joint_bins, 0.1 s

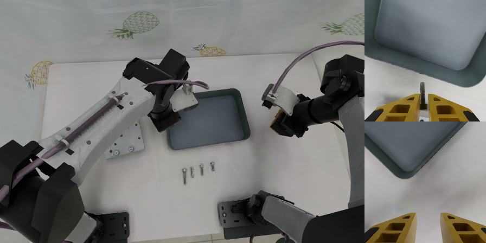R joints -26 80 64 -71 -14 -75, 235 -299 145, 16 21 -97, 77 -64 -1, 21. L joints -37 105 82 -63 5 29, 277 6 105, 2 -11 -99, -91 -41 3, 6. Camera 77 2 702, 30 -7 -95, -9 -99 4

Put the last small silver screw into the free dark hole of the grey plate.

128 128 128 128 128 128 56 130 135 138 112 119 135 0
